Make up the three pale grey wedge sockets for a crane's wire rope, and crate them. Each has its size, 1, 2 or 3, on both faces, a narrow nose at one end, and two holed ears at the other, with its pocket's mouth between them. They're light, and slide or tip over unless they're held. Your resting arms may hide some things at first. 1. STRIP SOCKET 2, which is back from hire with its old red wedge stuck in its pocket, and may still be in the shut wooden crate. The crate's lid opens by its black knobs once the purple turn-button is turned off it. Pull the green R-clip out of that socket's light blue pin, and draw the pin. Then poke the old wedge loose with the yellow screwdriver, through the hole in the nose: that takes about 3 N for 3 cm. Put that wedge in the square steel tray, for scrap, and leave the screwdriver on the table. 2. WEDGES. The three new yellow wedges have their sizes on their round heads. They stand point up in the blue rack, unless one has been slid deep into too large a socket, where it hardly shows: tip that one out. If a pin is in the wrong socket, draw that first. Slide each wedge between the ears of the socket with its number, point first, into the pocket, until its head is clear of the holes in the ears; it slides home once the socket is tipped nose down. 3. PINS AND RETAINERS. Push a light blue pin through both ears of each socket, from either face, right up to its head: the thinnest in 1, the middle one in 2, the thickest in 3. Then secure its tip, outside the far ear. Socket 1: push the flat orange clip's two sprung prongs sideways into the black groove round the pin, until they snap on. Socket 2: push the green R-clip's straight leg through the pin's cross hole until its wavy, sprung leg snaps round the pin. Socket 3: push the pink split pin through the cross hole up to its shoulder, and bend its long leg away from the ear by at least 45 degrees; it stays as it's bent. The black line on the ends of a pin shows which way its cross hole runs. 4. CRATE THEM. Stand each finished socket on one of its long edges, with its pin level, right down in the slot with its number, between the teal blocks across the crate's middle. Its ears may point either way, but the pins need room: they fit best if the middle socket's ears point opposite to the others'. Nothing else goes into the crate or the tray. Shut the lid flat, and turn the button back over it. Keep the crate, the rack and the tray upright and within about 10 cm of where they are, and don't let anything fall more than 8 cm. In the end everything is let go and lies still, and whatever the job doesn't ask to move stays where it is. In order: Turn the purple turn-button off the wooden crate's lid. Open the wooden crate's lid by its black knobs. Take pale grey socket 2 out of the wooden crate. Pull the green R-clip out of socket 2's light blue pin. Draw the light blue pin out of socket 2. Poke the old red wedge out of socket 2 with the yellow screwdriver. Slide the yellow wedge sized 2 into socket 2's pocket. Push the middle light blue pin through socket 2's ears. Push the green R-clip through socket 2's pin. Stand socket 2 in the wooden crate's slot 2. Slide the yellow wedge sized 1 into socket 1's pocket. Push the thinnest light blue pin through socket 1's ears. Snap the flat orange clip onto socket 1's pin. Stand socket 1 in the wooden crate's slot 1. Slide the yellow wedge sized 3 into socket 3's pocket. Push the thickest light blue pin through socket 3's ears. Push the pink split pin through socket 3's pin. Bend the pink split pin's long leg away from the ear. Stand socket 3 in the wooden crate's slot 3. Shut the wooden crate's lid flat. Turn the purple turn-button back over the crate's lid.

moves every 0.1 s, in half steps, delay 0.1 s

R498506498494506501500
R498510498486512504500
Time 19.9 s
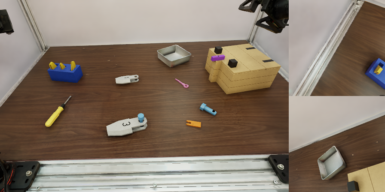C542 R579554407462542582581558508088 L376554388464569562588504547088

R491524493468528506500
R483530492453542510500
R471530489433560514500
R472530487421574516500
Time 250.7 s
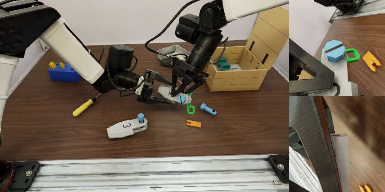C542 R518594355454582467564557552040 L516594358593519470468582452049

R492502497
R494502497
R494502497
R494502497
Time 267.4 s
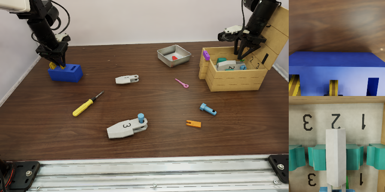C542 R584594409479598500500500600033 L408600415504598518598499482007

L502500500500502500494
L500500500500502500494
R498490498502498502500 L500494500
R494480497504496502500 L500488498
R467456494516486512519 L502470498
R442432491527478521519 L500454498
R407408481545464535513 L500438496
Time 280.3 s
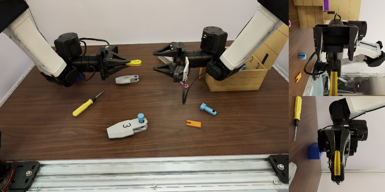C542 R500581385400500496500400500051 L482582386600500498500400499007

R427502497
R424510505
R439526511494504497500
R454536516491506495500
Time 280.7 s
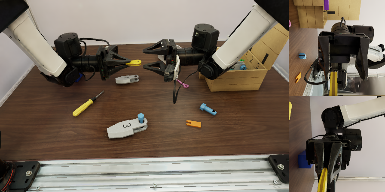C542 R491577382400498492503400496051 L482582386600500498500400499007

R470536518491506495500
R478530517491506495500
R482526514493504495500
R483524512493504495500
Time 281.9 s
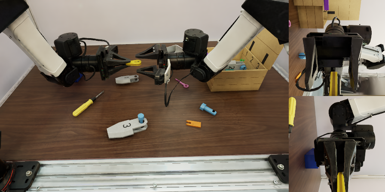C542 R486582385400500495500400501051 L482582386600500498500400499007

R502496500
R502496500
R502496500
R500496500
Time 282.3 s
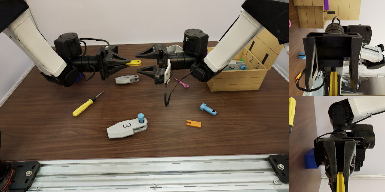C542 R486582385400500495500400501051 L482582386600500498500400499007

R502496500
R502496500
R500496500
R502496502
R502496502
R502496502
R502496504
R502496504
R502498504
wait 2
R500500500502500500460
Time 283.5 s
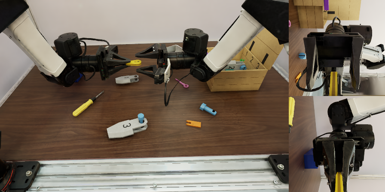C542 R486582385400500495500400501051 L482582386600500498500400499007

R500500498502500500460
R500500500502500500462
R500500500502500500487
R502502500500500500493
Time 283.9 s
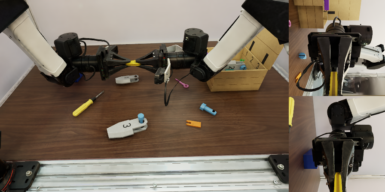C542 R486582385400500495500400501008 L482583386600500498500400500007

R500502500500500500493
R500502500500500500493 L500500500500500500516
L500500500500500500516
L500500500500500500514
hold
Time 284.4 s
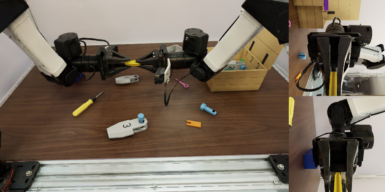C542 R486582385400500495500400500008 L482582386600500498500400499021

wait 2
L494502501
L488502503
L468502504
L452502502
L439506497504502502540
L437504492508506503540
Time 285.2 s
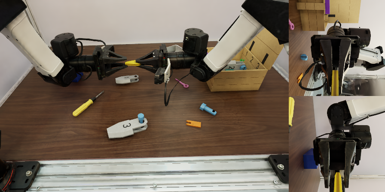C542 R486582385400500495500400500008 L478583388600500500500400500028

L453504492519510506529
L469508492523512509505
L483516492526514513500
L489522493526514517500
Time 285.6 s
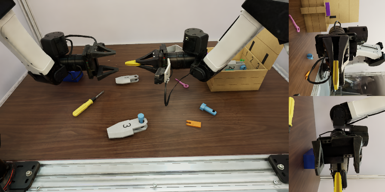C542 R486582385400500495500400500008 L470583389600502500502400491064

L490524501530514516500
L489520507534514518500
L489524507537516520500
L488526503539516521500
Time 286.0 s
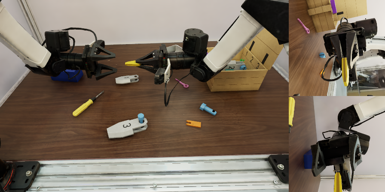C542 R486582385400500495500400501008 L469585391599511497510404474064

L486528502543518521500
L484530500545518523500
L481532506551518526500
L479536511558518529500
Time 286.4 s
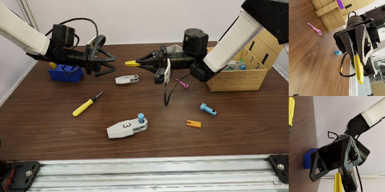C542 R486582385400500495500400500008 L468587393598522495516415451064

L475542513567518534500
L474552515571520538500
L472556517575520541500
L473556523577522541500
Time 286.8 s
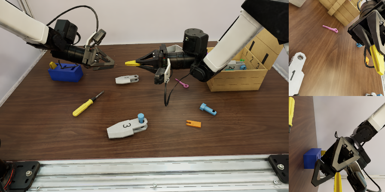C542 R486582385400500495500400500008 L465590397593537499523441423064

L473554523575520541500
L475548525573520539500
L478540521562518533500
L484532516551516526500
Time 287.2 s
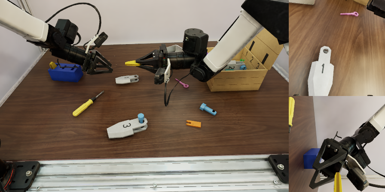C542 R486582385400500495500400500008 L462596401585553509523479405064

L491524507534512518500
L496518498522508511500
L499512494511506507500
L503506490504506502500
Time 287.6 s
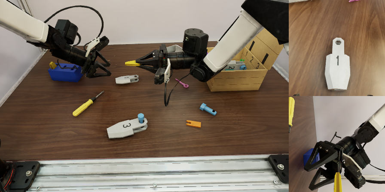C542 R486582385400500495500400500008 L460599404580558516520499402064

L503502490
L505502487
L505502487
L505502487
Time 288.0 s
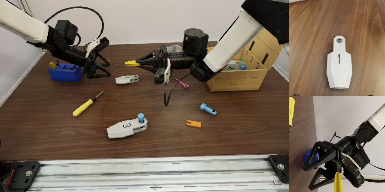C542 R486582385400500495500400500008 L460599404579559516519502402064

L503500492
L503498494
L503496496
L503496496
L502498496
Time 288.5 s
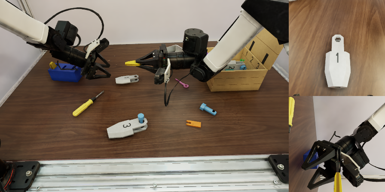C542 R486582385400500495500400500008 L460599403579559516518502402064

L502498496
hold
hold
hold
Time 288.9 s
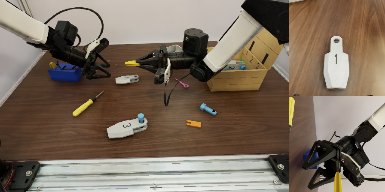C542 R486582385400500495500400500008 L460599403580558515518501402064

L510506501
L520512502
L545528509
L566542516
L573560521
L570574526500494504500
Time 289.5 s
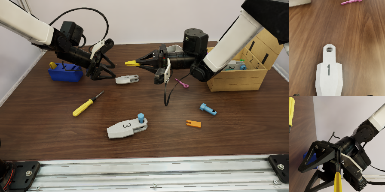C542 R486582385400500495500400500008 L467601401581557512514500401064

L549562536504492503500
L533544542508490503500
L517530542508490501500
L510532535506490503500
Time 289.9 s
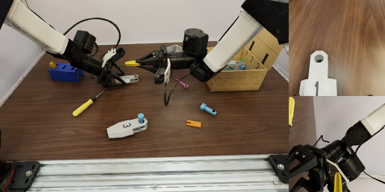C542 R486582385400500495500400500008 L474608401581558510514498401064

L508526531504492503500
L505524528504492503500
L505522526504494503500
L505520526504494503500
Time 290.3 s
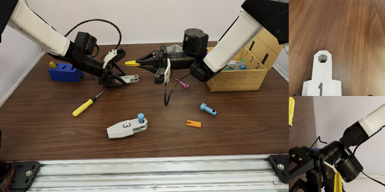C542 R486582385400500495500400500008 L474609402581557511515499401064

L505520524504494503500
L505520524504494503500
L505516522502494504500
L504508516
